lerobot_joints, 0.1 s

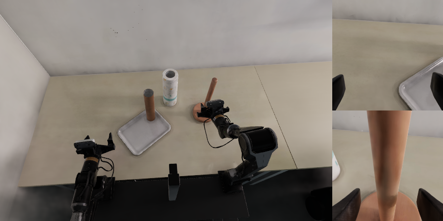R joints 10 93 -23 0 -40 1, 375 -245 126, 89 13 -44, 14 -99 0, 67. L joints -3 19 -3 8 12 -13, 200 299 179, 92 2 -39, 4 -100 6, 100. Camera -148 -4 1003, 50 -1 -87, -6 -100 -2
{"right_j1.pos": 10.3, "right_j2.pos": 92.6, "right_j3.pos": -23.0, "right_j4.pos": 0.2, "right_j5.pos": -39.5, "right_j6.pos": 1.2, "right_grip.pos": 67, "left_j1.pos": -2.5, "left_j2.pos": 19.1, "left_j3.pos": -2.8, "left_j4.pos": 7.9, "left_j5.pos": 11.9, "left_j6.pos": -12.8, "left_grip.pos": 100}

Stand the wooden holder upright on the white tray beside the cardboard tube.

{"right_j1.pos": 10.6, "right_j2.pos": 97.2, "right_j3.pos": -27.0, "right_j4.pos": 0.7, "right_j5.pos": -40.5, "right_j6.pos": 0.9, "right_grip.pos": 25, "left_j1.pos": -2.5, "left_j2.pos": 19.1, "left_j3.pos": -2.8, "left_j4.pos": 7.9, "left_j5.pos": 11.9, "left_j6.pos": -12.8, "left_grip.pos": 100}
